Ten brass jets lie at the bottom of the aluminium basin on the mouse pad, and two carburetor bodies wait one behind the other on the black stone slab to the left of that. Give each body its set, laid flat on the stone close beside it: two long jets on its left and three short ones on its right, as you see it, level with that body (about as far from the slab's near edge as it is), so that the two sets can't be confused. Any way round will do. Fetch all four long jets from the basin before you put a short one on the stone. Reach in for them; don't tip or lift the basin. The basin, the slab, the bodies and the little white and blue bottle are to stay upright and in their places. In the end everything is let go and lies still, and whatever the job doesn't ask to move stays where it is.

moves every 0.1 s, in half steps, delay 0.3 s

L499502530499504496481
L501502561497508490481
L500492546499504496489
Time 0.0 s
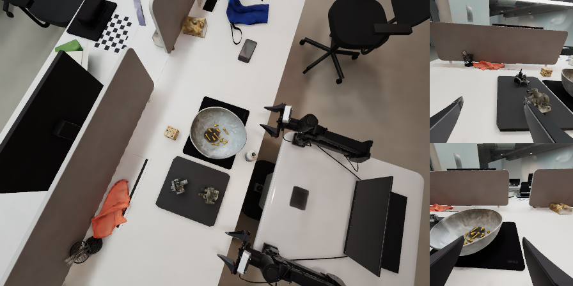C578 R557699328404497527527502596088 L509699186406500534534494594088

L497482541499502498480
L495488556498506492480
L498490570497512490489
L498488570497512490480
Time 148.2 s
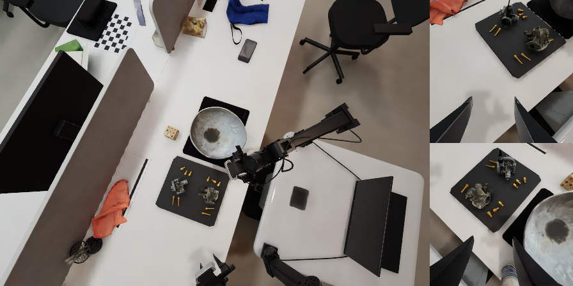C578 R520697262443579476464502593058 L495703171460575553581502559060

hold
hold
hold
hold
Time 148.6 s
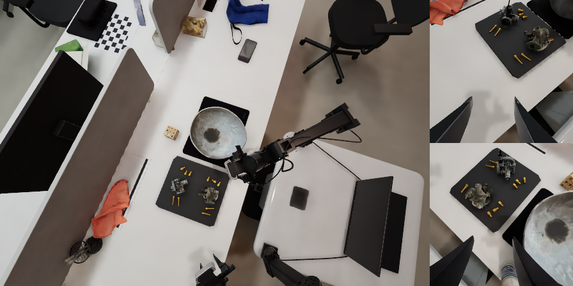C578 R521697262443579476464502593058 L495703171460575553581502559060

hold
hold
hold
hold
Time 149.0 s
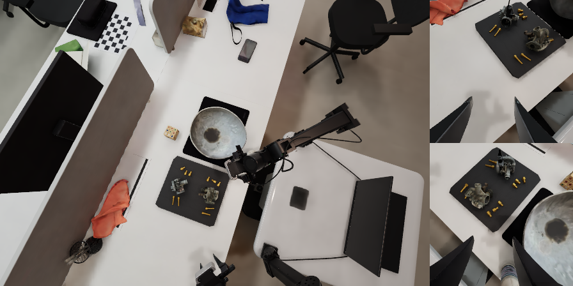C578 R521697262443579477464502593058 L495703171460575553581502559060

done
